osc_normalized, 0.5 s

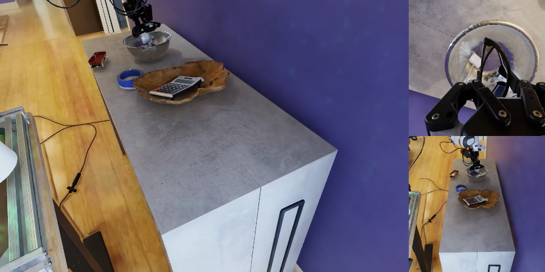R 547 497 119, 9 3 -100, -31 95 0, 50. Camera 206 -532 432, 38 67 -64, 84 -53 -6

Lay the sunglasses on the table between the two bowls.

[-0.020, -0.318, 0.007, -0.004, -0.010, 0.011, 0.79]
